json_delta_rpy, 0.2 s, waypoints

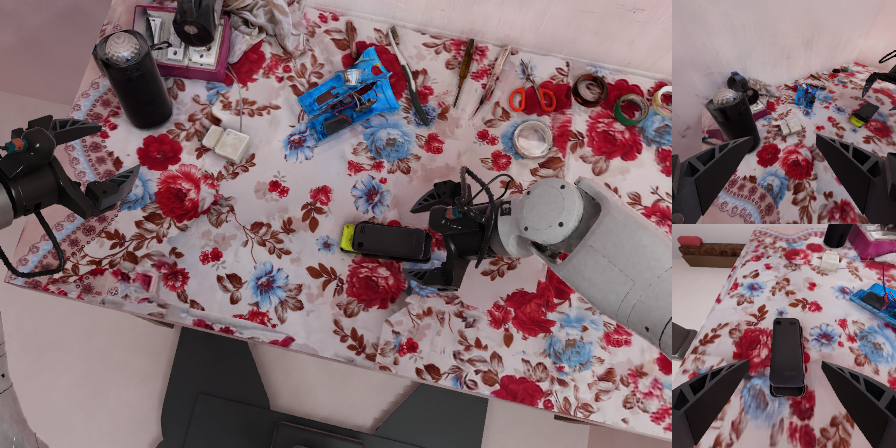R 408 -86 57, -6 64 -77, 100 8 -1, 89. L 405 342 186, 69 -45 -57, -53 -85 2, 90. Camera 160 -19 997, 25 6 -97, 22 -97 0

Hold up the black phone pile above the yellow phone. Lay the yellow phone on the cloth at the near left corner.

{"right": {"position": {"x": 0.3, "y": 0.9, "z": 0.9}}, "left": {"position": {"x": 38.9, "y": -124.4, "z": -10.0}, "rotation": {"roll": 0.6, "pitch": 1.9, "yaw": -15.9}}}
